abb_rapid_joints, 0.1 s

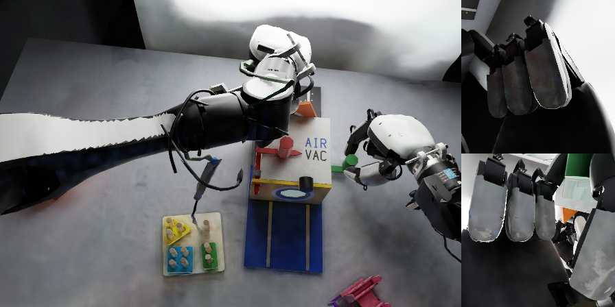R joints -44 -68 80 11 28 -41, 491 -137 51, -12 86 -50, -99 -13 0, 21, tips 46 95 67, 50 47 71, 28 75 5, 41 72 -10, 52 72 -28. L joints 9 -93 79 69 56 -16, 544 12 142, 5 -50 -86, 99 11 0, 18, tips 36 -92 72, 37 -47 74, 22 -73 10, 36 -72 -4, 50 -71 -18. Camera 163 20 731, 40 9 -91, 21 -98 0
T_ROB_R: MoveAbsJ [-44.0,-68.1,79.6,10.5,27.7,-40.8], vmax, fine, tool0;
T_ROB_R: g_MoveTo 20.9;
T_ROB_R: Set_thumb [46.4,94.7,67.0];
T_ROB_R: Set_index [49.5,47.2,71.5];
T_ROB_R: Set_middle [28.0,74.7,4.9];
T_ROB_R: Set_ring [41.3,72.3,-9.6];
T_ROB_R: Set_little [52.3,71.8,-27.6];
T_ROB_L: MoveAbsJ [9.2,-93.5,79.5,69.1,56.4,-15.6], vmax, fine, tool0;
T_ROB_L: g_MoveTo 18.2;
T_ROB_L: Set_thumb [35.7,-92.2,71.6];
T_ROB_L: Set_index [36.9,-46.6,74.0];
T_ROB_L: Set_middle [21.5,-72.9,10.3];
T_ROB_L: Set_ring [35.7,-72.0,-3.5];
T_ROB_L: Set_little [50.5,-70.6,-17.6];

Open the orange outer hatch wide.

T_ROB_R: g_MoveTo 0.3;
T_ROB_R: Set_thumb [46.4,94.6,66.9];
T_ROB_R: Set_index [49.5,47.3,71.4];
T_ROB_L: MoveAbsJ [9.5,-86.3,74.7,68.7,55.3,-14.6], vmax, fine, tool0;
T_ROB_L: g_MoveTo 11.1;
T_ROB_L: Set_thumb [35.6,-92.7,71.8];
T_ROB_L: Set_index [36.9,-46.5,74.0];
